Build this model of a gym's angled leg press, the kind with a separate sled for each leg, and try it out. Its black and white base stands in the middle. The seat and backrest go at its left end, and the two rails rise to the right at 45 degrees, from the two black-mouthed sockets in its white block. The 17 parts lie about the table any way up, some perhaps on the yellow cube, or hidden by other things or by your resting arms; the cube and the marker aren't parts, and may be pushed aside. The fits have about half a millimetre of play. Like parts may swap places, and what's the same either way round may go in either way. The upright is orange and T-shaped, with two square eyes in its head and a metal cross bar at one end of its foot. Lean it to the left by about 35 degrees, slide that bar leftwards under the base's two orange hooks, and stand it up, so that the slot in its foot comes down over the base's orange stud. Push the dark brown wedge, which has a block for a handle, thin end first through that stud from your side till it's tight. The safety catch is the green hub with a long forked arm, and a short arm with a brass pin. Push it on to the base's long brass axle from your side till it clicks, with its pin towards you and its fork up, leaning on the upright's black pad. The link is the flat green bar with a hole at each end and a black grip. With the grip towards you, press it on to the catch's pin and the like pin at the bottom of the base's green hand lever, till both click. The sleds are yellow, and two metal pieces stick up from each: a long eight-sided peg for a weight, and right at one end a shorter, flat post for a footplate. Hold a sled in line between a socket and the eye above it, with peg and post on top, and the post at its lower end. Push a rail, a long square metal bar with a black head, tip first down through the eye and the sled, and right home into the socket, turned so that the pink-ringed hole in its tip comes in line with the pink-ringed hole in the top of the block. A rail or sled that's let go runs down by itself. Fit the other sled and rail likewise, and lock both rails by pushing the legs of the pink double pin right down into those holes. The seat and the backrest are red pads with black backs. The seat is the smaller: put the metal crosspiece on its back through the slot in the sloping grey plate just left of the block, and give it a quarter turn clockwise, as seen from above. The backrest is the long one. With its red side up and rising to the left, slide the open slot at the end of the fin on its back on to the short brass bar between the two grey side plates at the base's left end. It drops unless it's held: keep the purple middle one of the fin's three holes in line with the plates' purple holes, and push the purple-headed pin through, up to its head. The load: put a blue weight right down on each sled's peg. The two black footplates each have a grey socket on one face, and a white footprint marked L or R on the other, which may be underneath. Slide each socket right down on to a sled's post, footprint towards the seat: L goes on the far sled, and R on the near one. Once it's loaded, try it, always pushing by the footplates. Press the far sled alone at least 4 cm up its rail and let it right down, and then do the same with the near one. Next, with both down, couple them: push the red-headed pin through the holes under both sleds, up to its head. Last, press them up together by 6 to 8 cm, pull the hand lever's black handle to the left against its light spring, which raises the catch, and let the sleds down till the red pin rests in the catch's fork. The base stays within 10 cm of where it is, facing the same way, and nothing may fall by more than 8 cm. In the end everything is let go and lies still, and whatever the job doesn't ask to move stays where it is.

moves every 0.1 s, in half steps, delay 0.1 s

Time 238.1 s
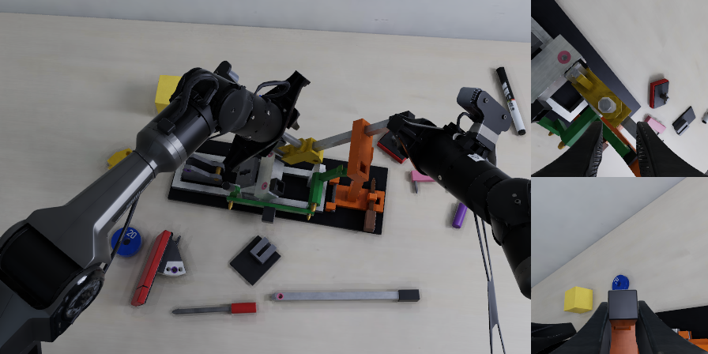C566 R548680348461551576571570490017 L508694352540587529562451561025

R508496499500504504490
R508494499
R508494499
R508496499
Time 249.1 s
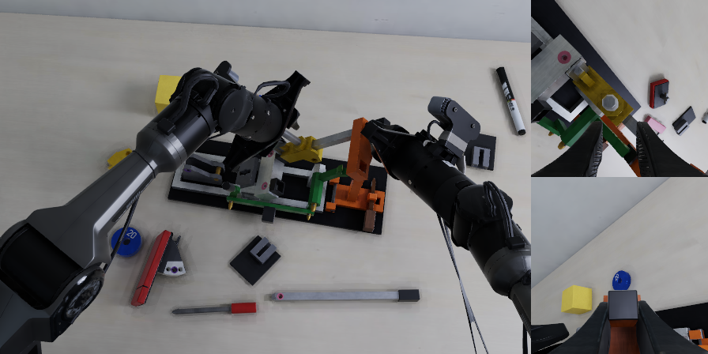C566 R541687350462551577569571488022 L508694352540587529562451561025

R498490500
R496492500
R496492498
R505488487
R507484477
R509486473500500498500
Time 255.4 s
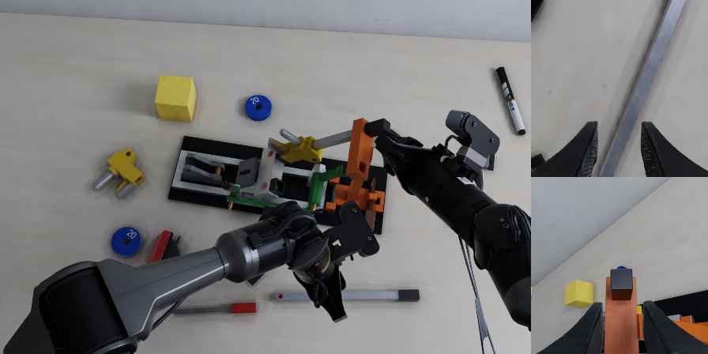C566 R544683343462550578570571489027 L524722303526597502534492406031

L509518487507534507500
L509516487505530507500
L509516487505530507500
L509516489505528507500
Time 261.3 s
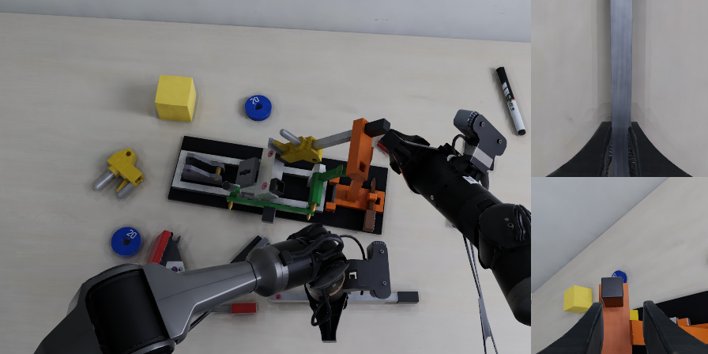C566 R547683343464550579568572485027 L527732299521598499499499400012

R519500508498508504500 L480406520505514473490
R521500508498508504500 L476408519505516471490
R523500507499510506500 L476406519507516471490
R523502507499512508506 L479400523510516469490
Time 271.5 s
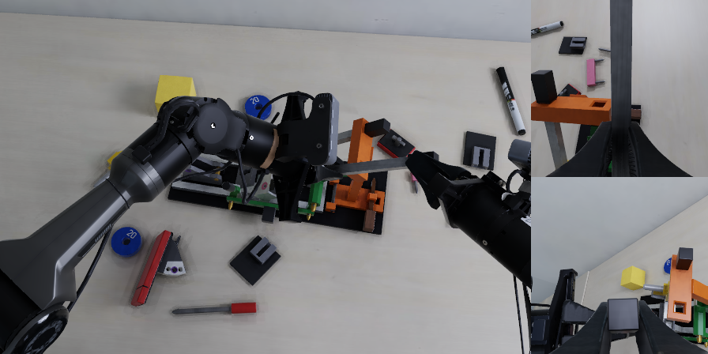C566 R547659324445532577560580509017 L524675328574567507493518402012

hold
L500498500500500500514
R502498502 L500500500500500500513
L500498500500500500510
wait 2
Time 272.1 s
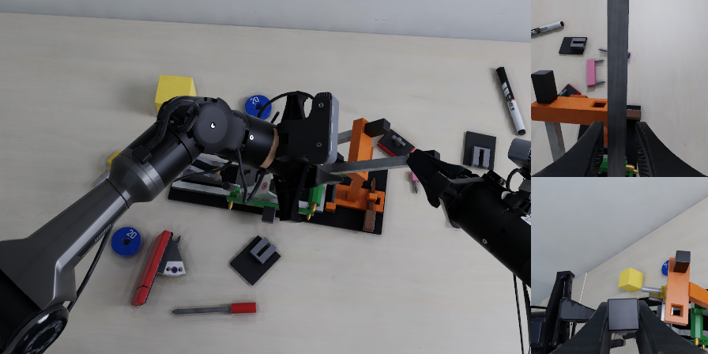C566 R547659325446532578561579509017 L524675328574567507494518402023

R500496498
R500496498 L482488498
L465472496
R498498498 L453464493498500500500
R498496498 L445460496496496498500
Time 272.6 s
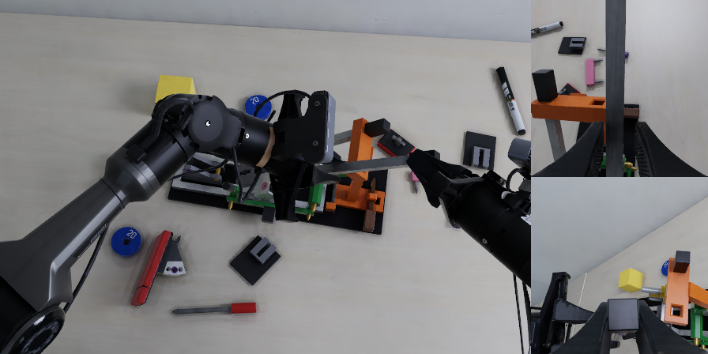C566 R547659325446532578561579509017 L522673328574567507494517402023

R498496498 L449476498485486494500
L458494499477476491500
L462508500470470487500
L464510504468468486500
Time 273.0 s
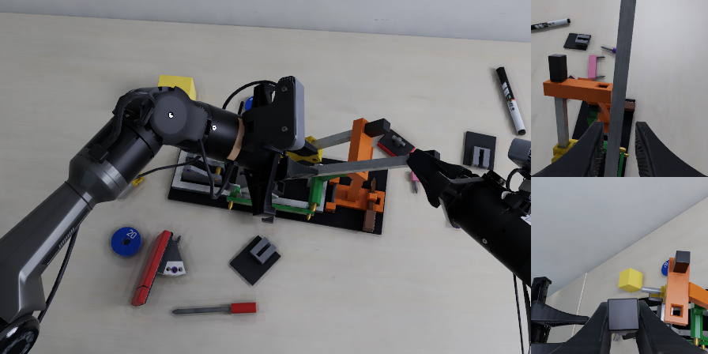C566 R547659325446532578561579509017 L514669328576565508502509400023

L465508508470466483508
L463506510470464483508
L463508510470464483505
L463508510470464483500
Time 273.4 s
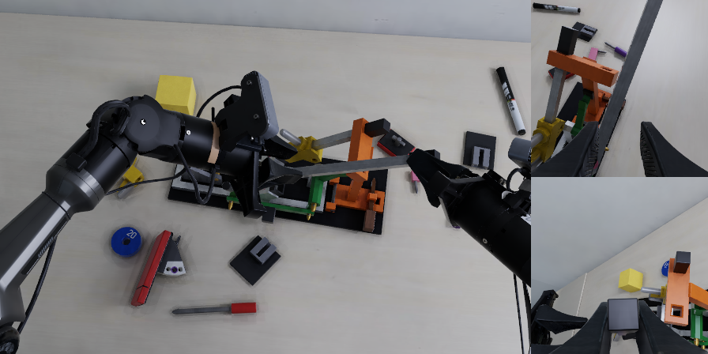C566 R547659325446532578561579509017 L509671328579560511521490403031

L461510511472464483500
L461510511472464483500
L459510511472464483500
L459512509472464483500
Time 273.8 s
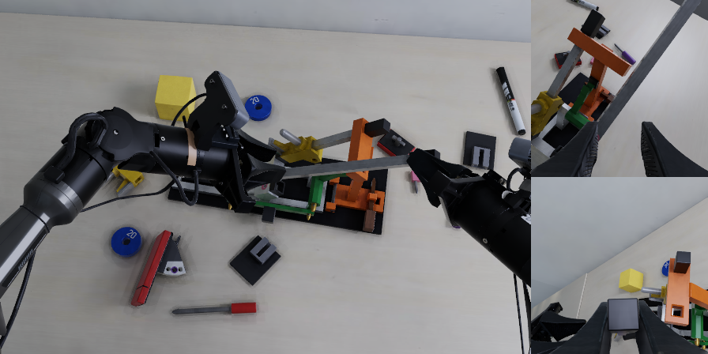C566 R547659325446532578560579509017 L503672329582555517537471412031

L457514509472464485500
L457516509472464485500
L457516509472462485500
L457518509472462485500
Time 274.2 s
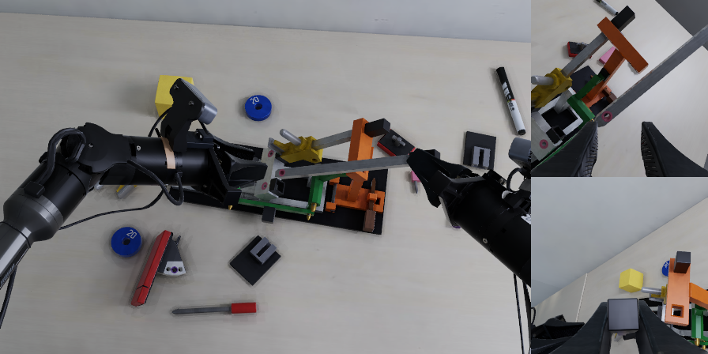C566 R547659325446532578560579509017 L496675330582552524550454427031

L457518507472462485500
L455520507472464485500
L455522507472464485500
L455522507472464485500
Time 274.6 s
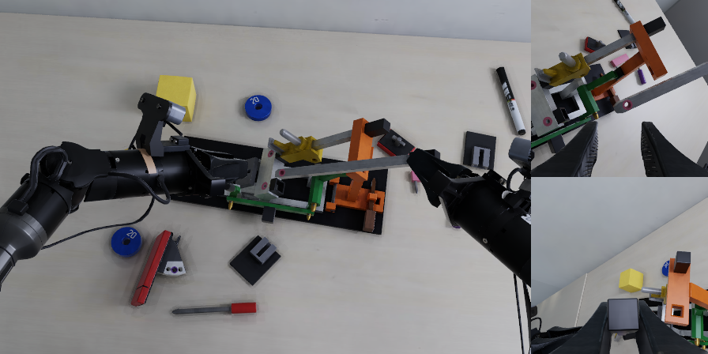C566 R547659325446532578560579509017 L490678331581549533559438448031

L454524505472464485500
L456524503472464485500
L456524503472464483500
L456524503472464483500
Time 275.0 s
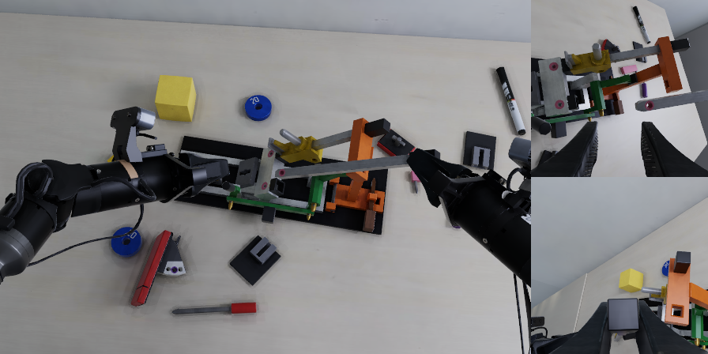C566 R547659325446532578560579509017 L483681331578548540561426471031

L456526503472464485500
L458526501472464485500
L458526501472464485500
L458526501472466483500
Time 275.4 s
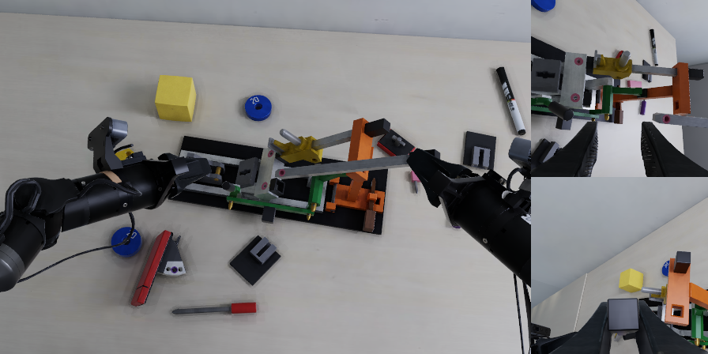C566 R547659325446532578560579509017 L477685332573549548557418497031

L460526503472466483500
L462524502472466483500
L462524502470466483500
L462524500470466483500
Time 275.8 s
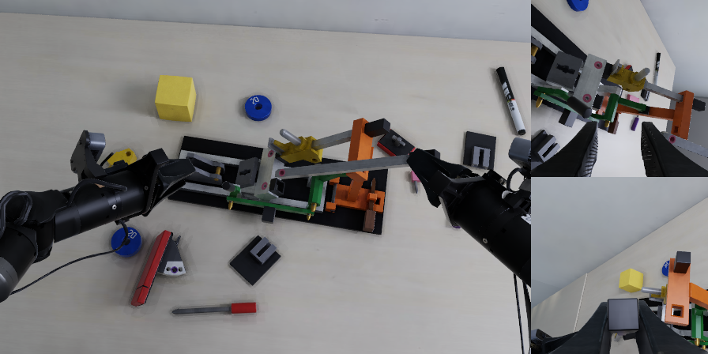C566 R547659325446532578560579509017 L471688332568550554546414521031

L462526500470466483500
L462528500470468483500
L460528503470468483500
L460528503470466483500
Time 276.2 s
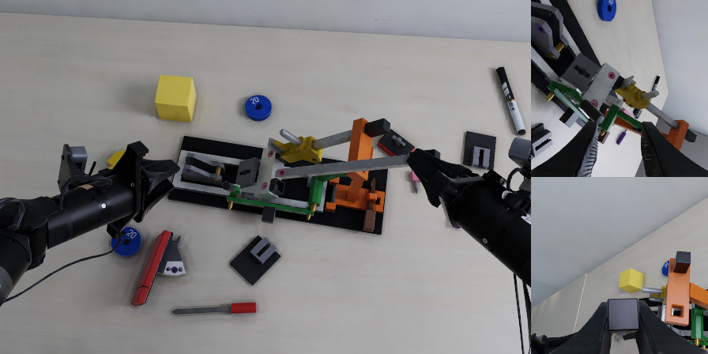C566 R547659325446532578560579509017 L466691333563552557531415543031

L460530501470466485500
L458534501470466487500
L456534501468468488500
L456534501469468490500
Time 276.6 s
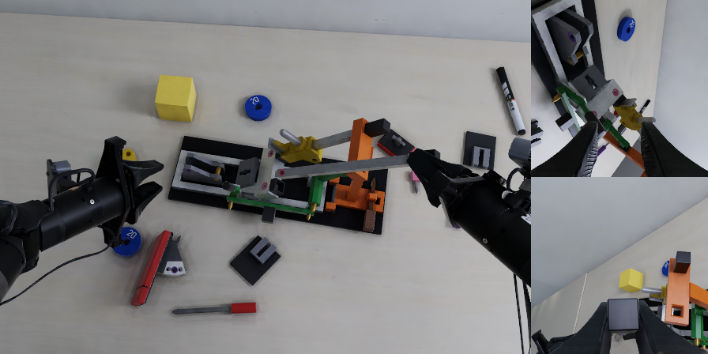C566 R547659325446532578560579509017 L460695334557556560511422562031

L454538501469468490500
L454540501469468490500
L452544504467468492500
L450546504465468492500
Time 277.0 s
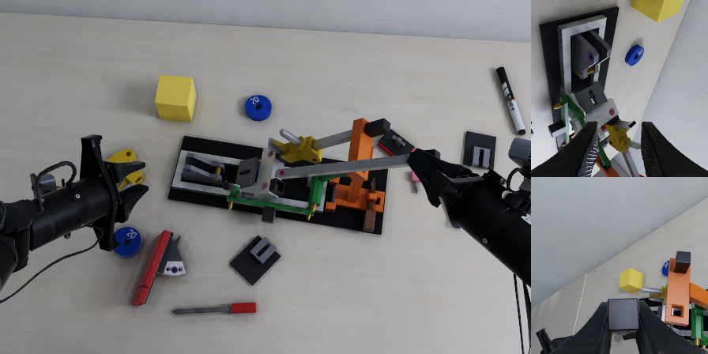C566 R547659325446532578560579509017 L453698335551561561492433574031

L451546508467466490500
L449544512469466490500
L449544514469468490500
L449544514469468490500
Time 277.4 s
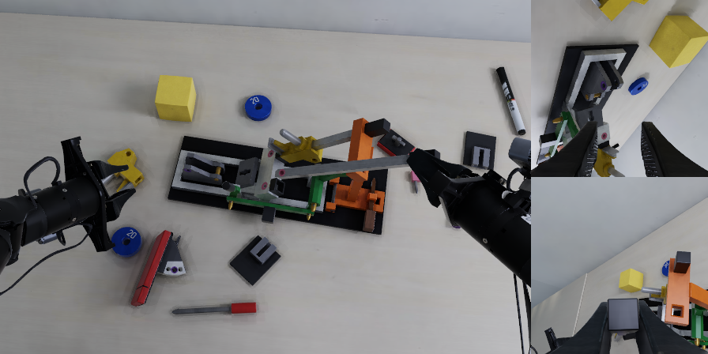C566 R547659325446532578560579509017 L447704336545568558472449581031

L450548516469468490500
L452550516469468490500
L452554516468468488500
L452556518468468488500
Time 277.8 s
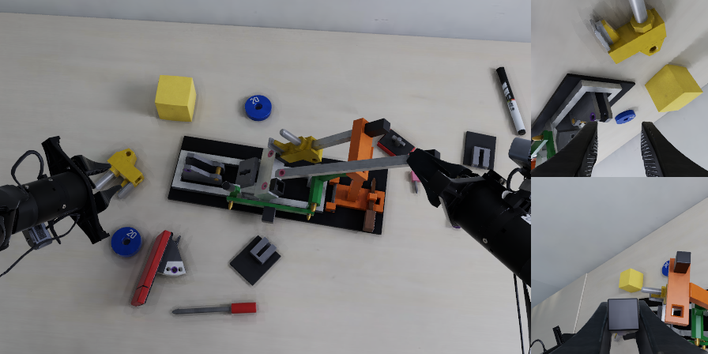C566 R547659325446532578560579509017 L439710339540574554452466581031

L454560516468470488500
L457556513472474487500
L468544506479482490500
L476538503483486492500
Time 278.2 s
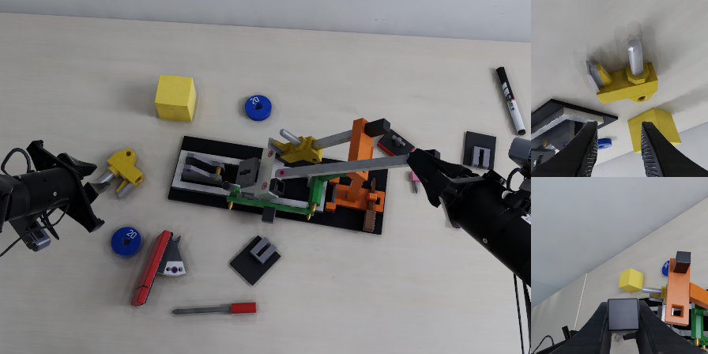C566 R547659325446532578560579509017 L432718343537579549436483575031

L482534500483490492500
L484532498485490494500
L487526495487494495500
L489522495490496497500
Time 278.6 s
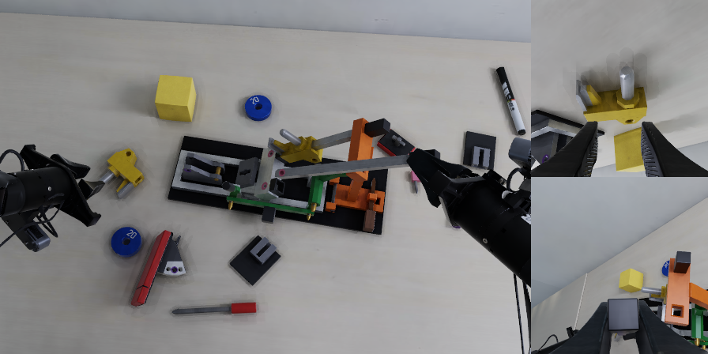C566 R547659325446532578560579509017 L429722344536581547429492570031

L489522495490496497500
L489524495490496497500
L491522493490498497500
L493520493492498497500
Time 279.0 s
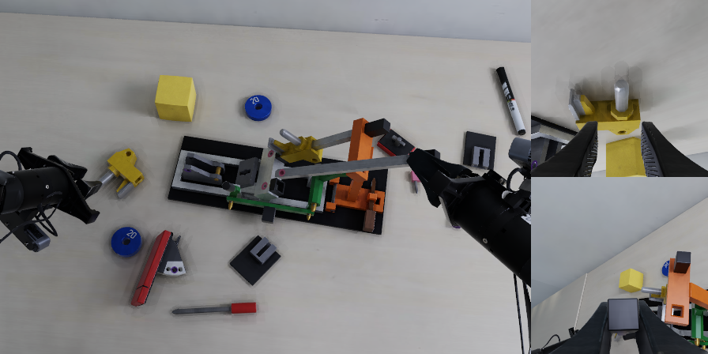C566 R547659325446532578560579509017 L427724345536582545425496566031

L493520493492500497500
L497516492494500499500
L499512492
L501510492
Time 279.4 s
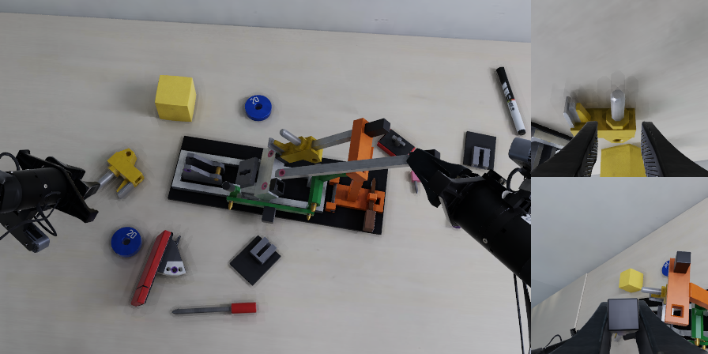C566 R547659325446532578560579509017 L426726345536582544424499565031

L501510492
L501510492
L501510492
L501510492
L501508492
L499506494
L499504494
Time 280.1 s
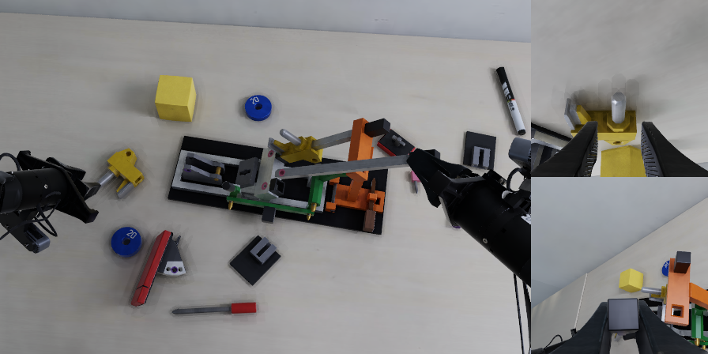C566 R547659325446532578560579509017 L426727345536583543424499565031

L501504494
L502504496
L502504496
L502502496
L502502496
L502502496
L502502496
L502502496
L502502496
L502502496
L502502496
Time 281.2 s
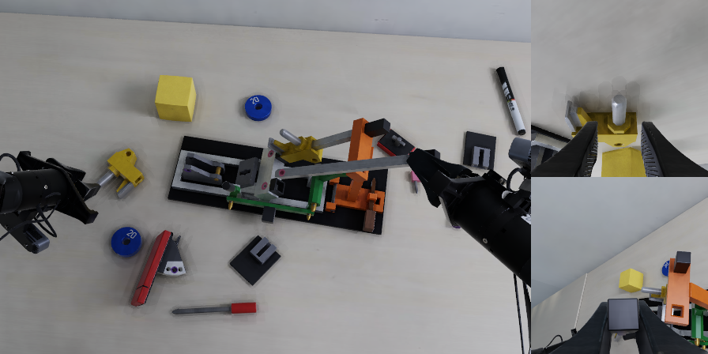C566 R547659325446532578560579509017 L426727345536583543424499565031

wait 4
L504514504
L509524511500502498500
L510522513
L508518515
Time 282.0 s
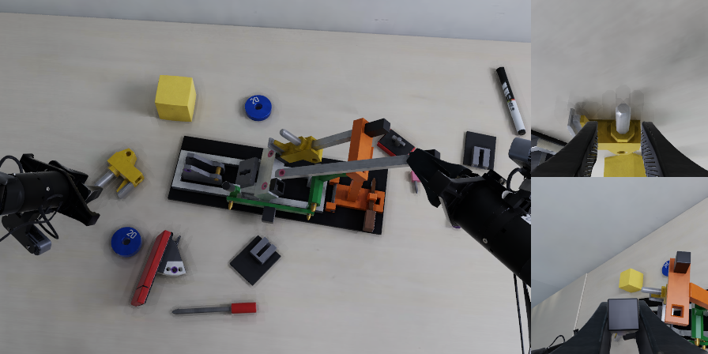C566 R547659325446532578560579509017 L427729344537583541425501566031

L506516519
L502510520
L502510520
L502508520
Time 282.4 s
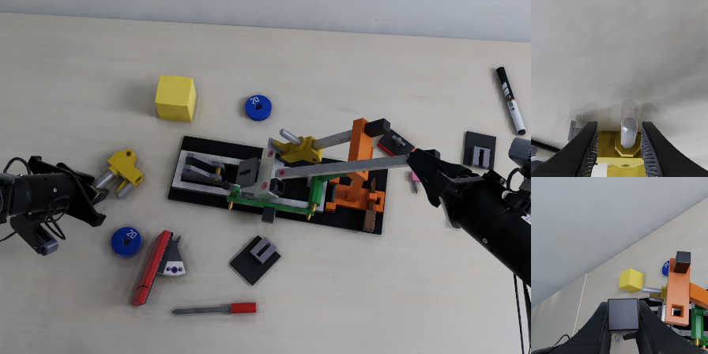C566 R547659325446532578560579509017 L428733345538583540425503566031

L502508520
L502508520
L503510522
L502510520
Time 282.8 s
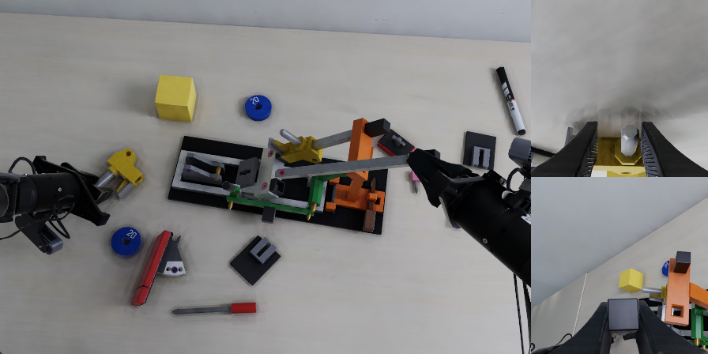C566 R547659325446532578560579509017 L429735346538583540425503566031

L498504518
L496500515
L496496515504498502468
L495496513504498502468
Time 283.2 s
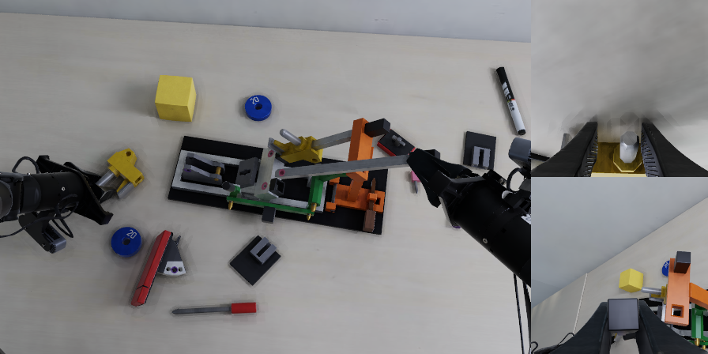C566 R547659325446532578560579509017 L430736347538583540425503566025

L495496513504498502482
L495496513504498502489
L497496510502498502489
L497496510502498502489
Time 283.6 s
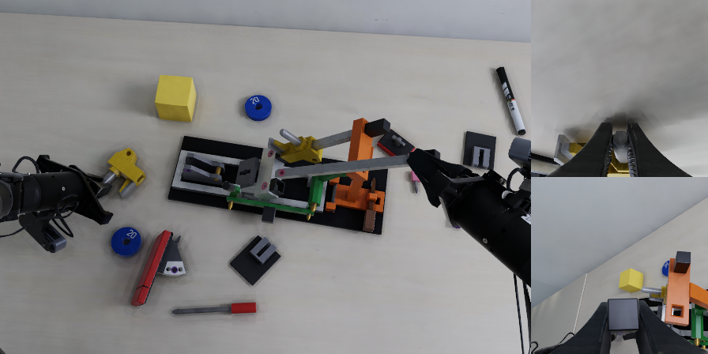C566 R547659325446532578560579509017 L430736347538583541425502566012

L495496511
L495496511
L495496511
L495496511
L495496511
L497498508
L497498506
L498498504
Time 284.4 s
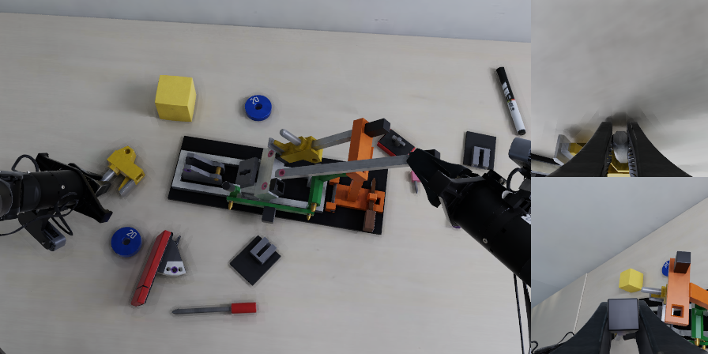C566 R547659325446532578560579509017 L429736348538583541425501566012

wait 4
R512486501499504506490 L500484500
R526470499495506511490 L500470498
R547456503493510507490 L504456502505508505490
R561450505488512501490 L511448507511516511490
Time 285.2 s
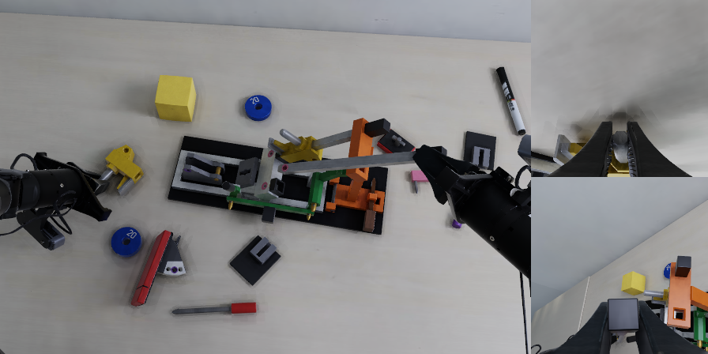C566 R550656325447531579559581508017 L429734348537583541424501565012

R555462506490510499490 L515454506513516509490
R558470511487510493490 L521456508515520510490
R565478519486510488490 L523456509520524514490
R565482523486510486490 L521458510520524514490
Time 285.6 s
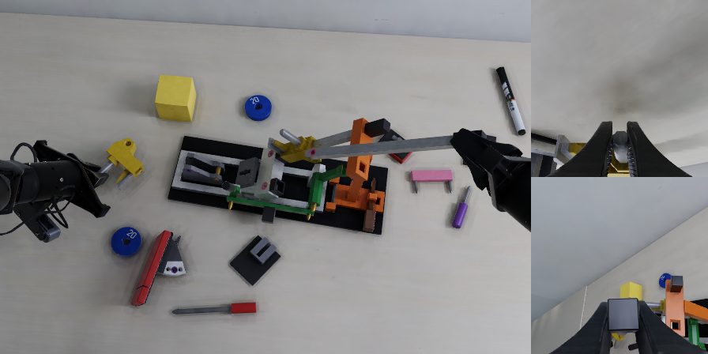C566 R558647326452535580561579502017 L431728350535583543430493571012

R569494522484508486490 L522452512524528519490
R573504522480506486490 L522446516527530523490
R562522517479502490490 L528442517531534527490
R550536510477500495490 L532440516531534527490
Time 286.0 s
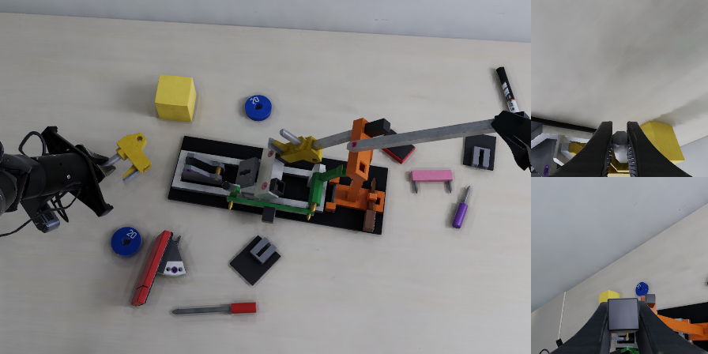C566 R569643329459544580568573494017 L435722351535581547443479579012

R533540506482498498490 L536442514533534526490
R525534505484498500490 L540444513533534526490
R517522504490498499490 L542444513533536526490
R511514505 L546444511531534527490
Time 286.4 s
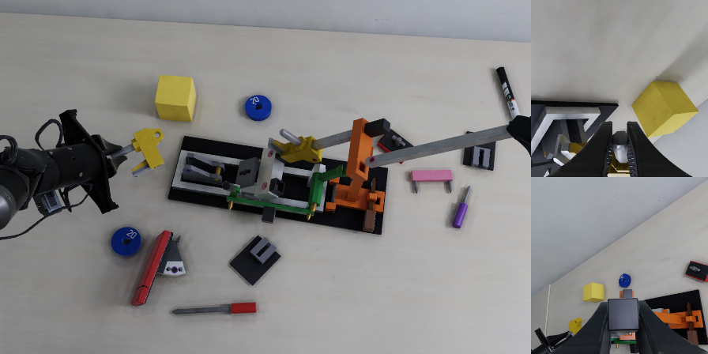C566 R574647329459552575570571489017 L441715353535578552463460584012

R509512505 L551444508531534527490
R509512507 L553444508533534526490
R509512507 L557446505533536526490
R509512507 L557444505535536526490
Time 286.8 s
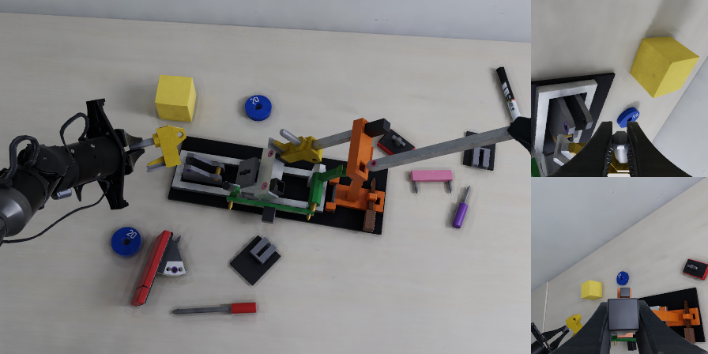C566 R574648329459553574570570489017 L450708353535574557485444582012

R509510507 L559444503535534526490
R509510507 L559444503535534526490
R507508505 L561444501537532524490
R504506504 L560444499537532524490
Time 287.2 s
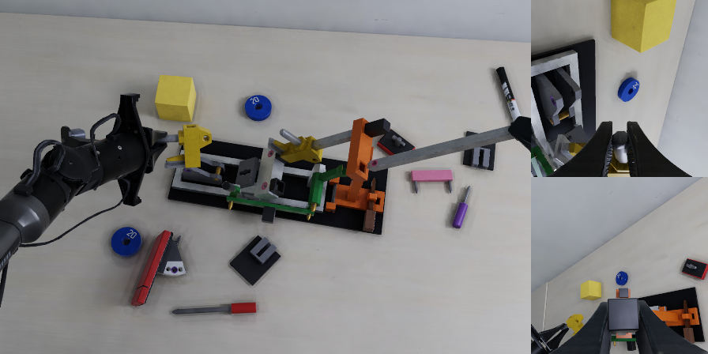C566 R575648329459553574570571488017 L461702353538570561509432573012

R504506504 L562442495539532524490
R504506504 L564442492539530522490
R502504502 L565442490539532524490
L565442488539530522490
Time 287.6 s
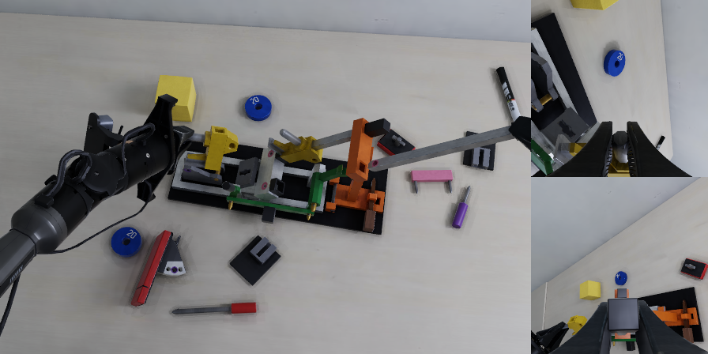C566 R575649330459554574570571488017 L472696351542563565530423556012

L569444484539530522490
L570448480539532522490
L556460481532526518490
L541468485524520513490
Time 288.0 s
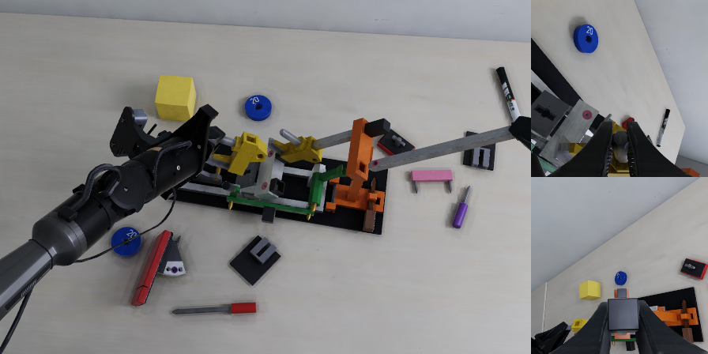C566 R575649330459554574570571488017 L483691348547557567547419536012

L506456513529500509490
L481442541537486504490
L495446529537492508490
L525458505531506510490
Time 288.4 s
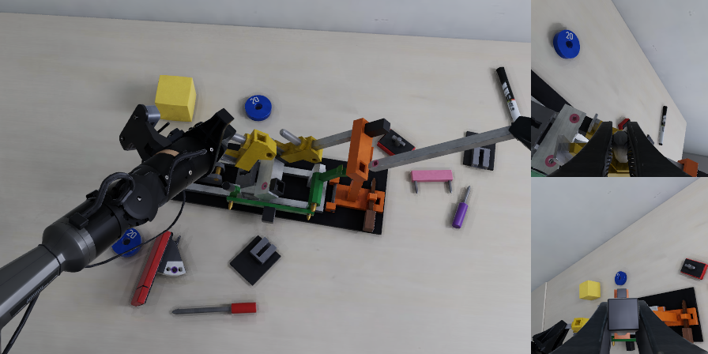C566 R575649330459554574570571488017 L486687350546551573552418525012

L556480479528518517490
L571496471529524523490
L554500480525518521490
L544516483523514521490
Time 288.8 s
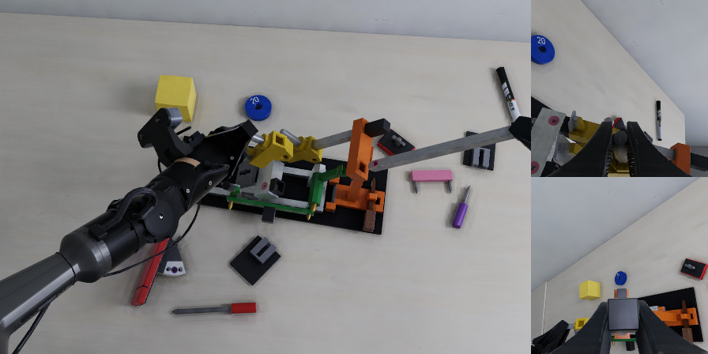C566 R575649330459554574570571488017 L494685347549545575560421509012

L539524485521510522490
L533526488518506518490
L529526487516508518490
L521520489514506514490
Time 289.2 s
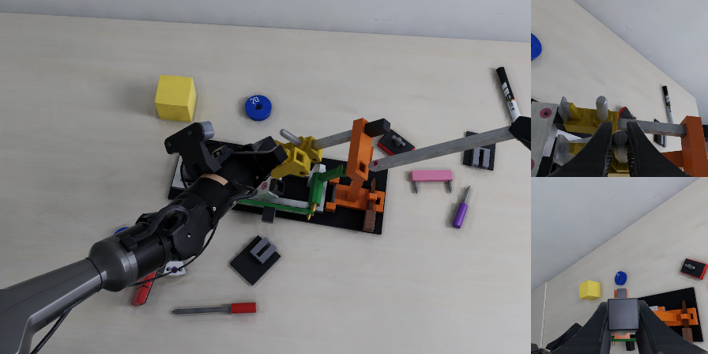C566 R575649330459554574570571488017 L502690344550544575569427497012

L515516492514504512490
L509510495511502509490
L506508497509502507490
L504510500509500507490
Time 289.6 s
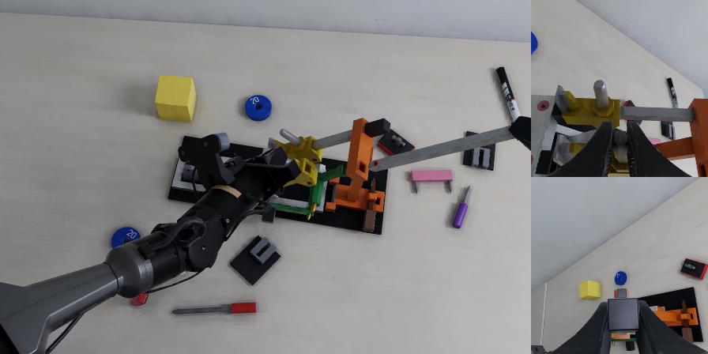C566 R575649330459554574570571488017 L505693342550543575572431492012

L504510498509500505490
L502508500507500505490
L502508500506500503490
L502508502
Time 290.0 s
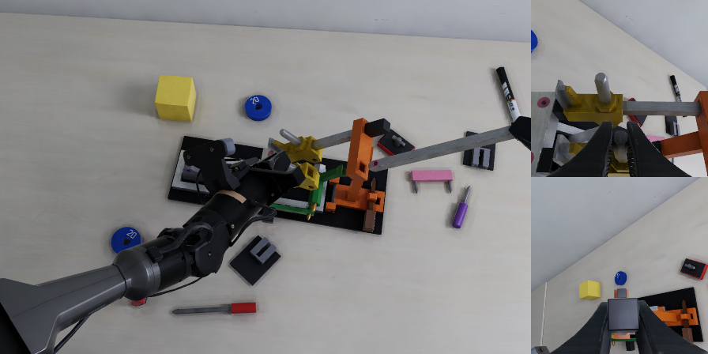C566 R575649330459554574570571488017 L506695341549543576573433491012

L502508502
hold
hold
L496496502
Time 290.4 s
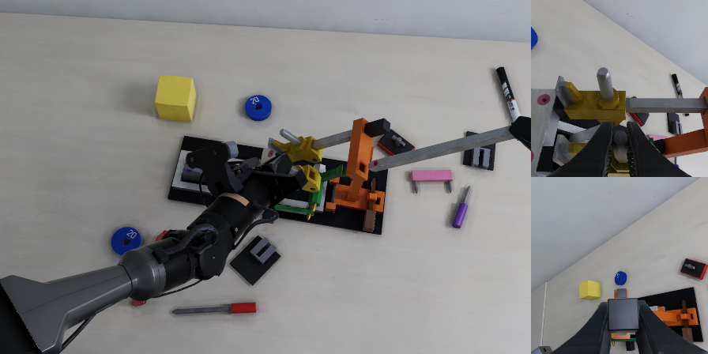C566 R575649330459554574570571488017 L507697341549543576574433491012

L496496502
L496496502
L498496500
L498496500
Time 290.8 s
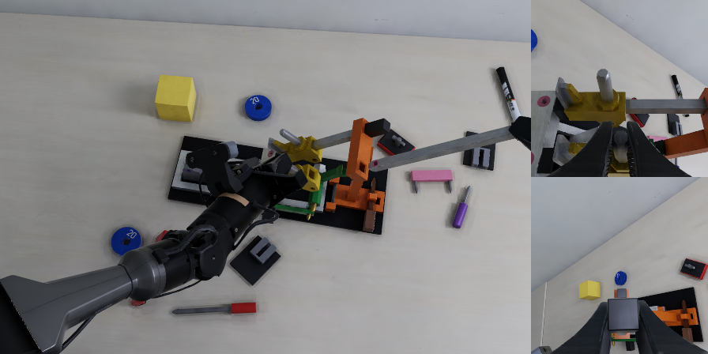C566 R575649330459554574570571488017 L507697341549542576574433490012

L498496500
L496496502
L496496502
L496498502
L496496502
L496496502
L496498502
L496498502
L496496502
L496496502
L496496502
L496498502
L496498502
L496498502
L498498500
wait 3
